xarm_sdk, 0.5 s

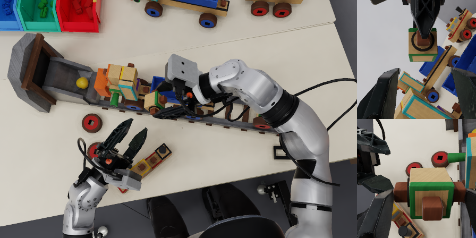R 324 70 214, 1 88 -48, 94 -18 -29, 58. L 280 125 202, 67 -73 16, -33 -48 -81, 43. Camera 138 62 822, 23 -4 -97, -17 -98 0
right.set_servo_cartesian([323.7, 70.4, 214.3, -148.6, -55.9, 52.7])
right.set_gripper_position(600)
left.set_servo_cartesian([280.4, 124.6, 202.0, -79.0, -34.1, -143.6])
left.set_gripper_position(447)

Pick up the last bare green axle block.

right.set_gripper_position(172)
left.set_servo_cartesian([292.9, 113.5, 203.6, -79.2, -34.4, -143.7])
left.set_gripper_position(451)
